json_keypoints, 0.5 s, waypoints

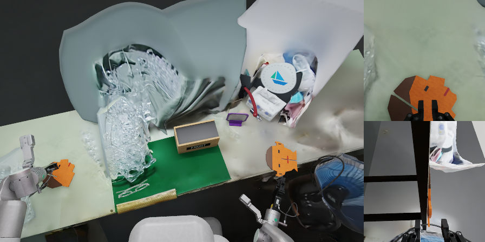R 300 -456 2, 90 -44 0, 0 0 100, 31. L 411 523 86, 48 13 -87, 27 -96 1, 12. Camera 73 -12 1133, 44 -2 -90, -6 -100 -1
{"right": {"points": [192.6, -402.9, 1.1, 300.2, -456.2, -23.6, 300.0, -456.1, 26.9]}, "left": {"points": [353.2, 507.7, 189.8, 415.4, 507.7, 85.9, 406.9, 538.6, 85.7]}}

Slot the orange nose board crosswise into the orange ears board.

{"right": {"points": [221.7, -419.1, -0.5, 329.3, -472.5, -22.1, 329.1, -472.4, 22.2]}, "left": {"points": [353.3, 507.8, 189.8, 415.3, 508.2, 86.0, 407.0, 538.1, 85.8]}}
